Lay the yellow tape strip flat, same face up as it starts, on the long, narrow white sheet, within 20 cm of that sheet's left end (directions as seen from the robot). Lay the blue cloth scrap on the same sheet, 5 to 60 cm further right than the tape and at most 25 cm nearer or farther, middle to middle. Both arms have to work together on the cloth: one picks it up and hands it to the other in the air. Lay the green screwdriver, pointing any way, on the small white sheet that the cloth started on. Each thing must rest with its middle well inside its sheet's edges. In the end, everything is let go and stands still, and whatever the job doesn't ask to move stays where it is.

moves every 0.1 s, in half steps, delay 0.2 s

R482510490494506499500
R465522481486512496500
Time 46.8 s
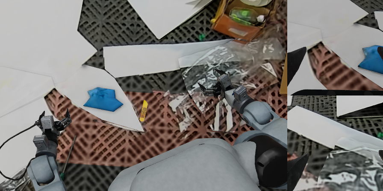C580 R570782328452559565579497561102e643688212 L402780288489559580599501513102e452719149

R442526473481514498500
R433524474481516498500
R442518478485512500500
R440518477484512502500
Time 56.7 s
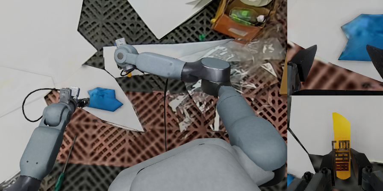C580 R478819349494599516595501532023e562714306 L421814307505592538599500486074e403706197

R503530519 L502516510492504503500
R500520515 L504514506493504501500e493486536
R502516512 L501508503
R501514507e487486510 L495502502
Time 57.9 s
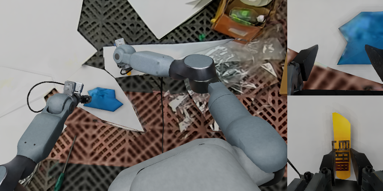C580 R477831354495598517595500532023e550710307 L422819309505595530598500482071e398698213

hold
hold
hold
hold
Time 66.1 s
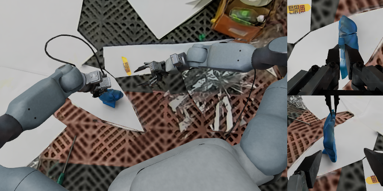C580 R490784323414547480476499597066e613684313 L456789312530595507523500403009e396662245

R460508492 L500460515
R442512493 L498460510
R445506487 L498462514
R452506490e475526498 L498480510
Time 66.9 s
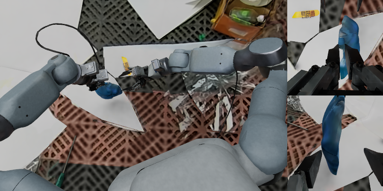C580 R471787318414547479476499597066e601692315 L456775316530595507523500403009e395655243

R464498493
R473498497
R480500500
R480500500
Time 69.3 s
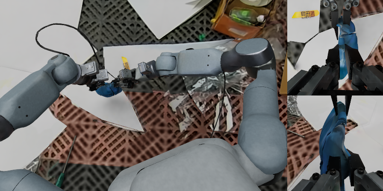C580 R459788316414547480477499597010e593695316 L456775316530595507523500403012e395655243

R500500504 L501500498500500500511
R500500504
hold
hold
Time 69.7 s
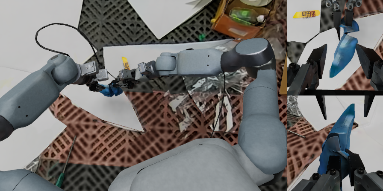C580 R458787315414547480477499597010e593695316 L456775316530595508524501403044e395655243

hold
R503500508492504499491 L475490494500500500509
R505500513483508499491 L451480488500500500509
R507502518479510498491 L434480481500500500521
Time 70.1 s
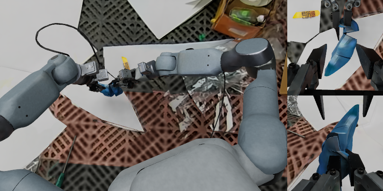C580 R459787316414547480477500597010e593695316 L456775316530595508523500403046e394655242

R512506518478510495491 L435484474500500500517
R509504519480510496491 L436486471499498502511
R511502520479510498491 L449498457497490503500
R511504520479510498491 L460512446497484503500e479512437
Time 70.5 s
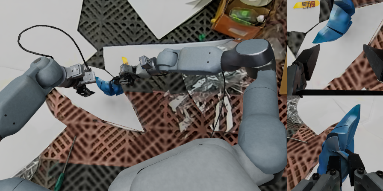C580 R460787319414545479484515598010e593696316 L443771312530595508523501403067e391652234

R512506523477512497491 L465520435494482504500e481516433
R512504523479512498491 L473524436495482502500
R513504521482512497491 L478526439497484503500
R513504521482512497491 L479530432497482503500
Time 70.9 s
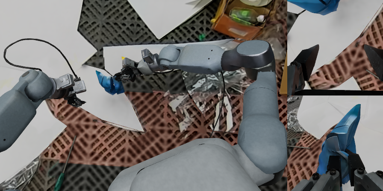C580 R461787323413543478491531595010e593697315 L433773301527596509535499406068e387653222

R508502512489508500491e509512489 L490520452497490501500
R508504512493514501491e518516484 L492520453495490502500
R507504514490520502491 L483524447497486503500
R510504513490522502491 L477532432495482502500
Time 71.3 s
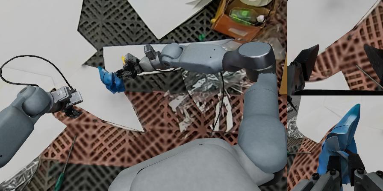C580 R463787327411542481499540592010e595699313 L429777291523597510544498410068e385654212

R507500505495514502491 L488522451495488502500
R507500505495514502491 L491520455495490502500
R505498513495520502491 L483524447497486503500
R507500514492522503491 L476532429495482502500
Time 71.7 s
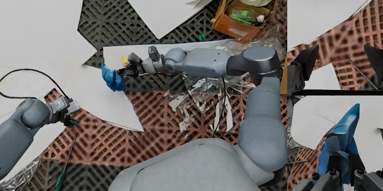C580 R464787330409540490510545589010e599701311 L425782281520598509553497415068e385655204

R505500504495514502491 L490520452496490500500
R506502507495514502491 L488518456497490501500
R506498516492520503491 L481524446497484503500
R510502517492522503491 L477532427494480504500
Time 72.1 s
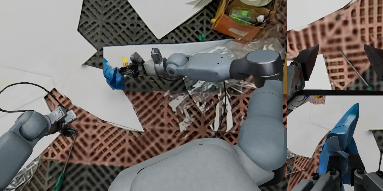C580 R465787333408539501521549585010e602702308 L421786271517598509561497421068e385656196

R506500507495514502491 L491520455496490500500
R506500507495514502491e515514480 L491520455496490500500
R509498515493520501491e516516477 L481524446497486503500
R511502515490524502491 L476532429494482504500
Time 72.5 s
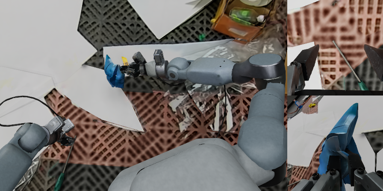C580 R467787336408537511531553579010e604703306 L417791261514599509569497427068e386656189

R506500507495514502491 L487520453495488502500
R506500507495514502491 L487520453497488501500
R509500519492520503491 L481524446497484503500
R510502517492522503491 L477532425492482503500
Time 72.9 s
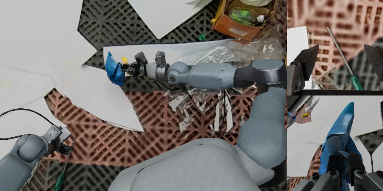C580 R468787339410537521540557572010e607706302 L412795251511599508576497435068e387656183

R507502509496514500491 L486520455497490503500
R506500507497516501491 L483520454497488503500
R508498517499522502491 L480524446497484503500
R509502515499524502491 L474532428495482502500
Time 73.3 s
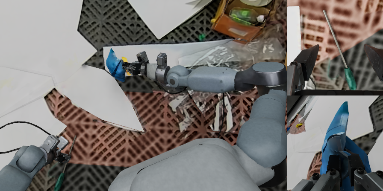C580 R470787343413537531548560564010e608708300 L409799241508599507582497443068e388656178

R502500505500514500491 L482522451496490500500
R502500505498514499491 L481520453495488502500
R508498517500520500491 L477524447496484505500
R507498514499524502491 L472530427494482504500
